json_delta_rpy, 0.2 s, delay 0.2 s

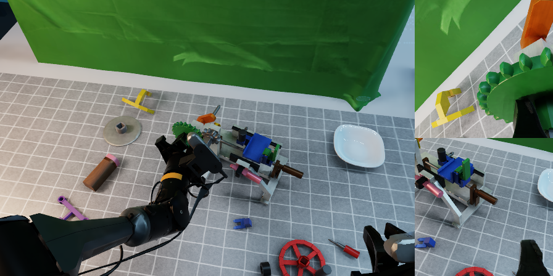R 261 -230 239, 84 16 -52, 24 -97 9, 21. L 473 103 82, 94 5 -34, -23 -65 -72, 29. Camera 93 -7 661, 57 9 -82, 16 -99 0

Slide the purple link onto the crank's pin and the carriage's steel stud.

{"right": {"grip": 0.20}, "left": {"position": {"x": -37.2, "y": 5.3, "z": 24.2}, "rotation": {"roll": 2.3, "pitch": -2.1, "yaw": -5.3}, "grip": 0.28}}
